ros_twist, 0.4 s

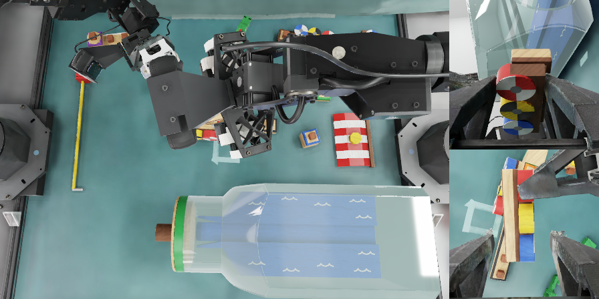R 31 14 232, 16 38 -91, 93 24 26, 46. L 44 68 186, -83 -49 -27, 23 13 -96, 37. Camera -126 4 667, 21 -1 -98, 1 -100 1

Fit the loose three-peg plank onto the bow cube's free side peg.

right_twist: {linear: {x: -0.001, y: 0.000, z: -0.001}, angular: {x: 0.00, y: 0.00, z: 0.00}}
right_gripper: {position: 0.046}
left_twist: {linear: {x: 0.000, y: 0.000, z: 0.000}, angular: {x: 0.00, y: 0.00, z: 0.00}}
left_gripper: {position: 0.000}
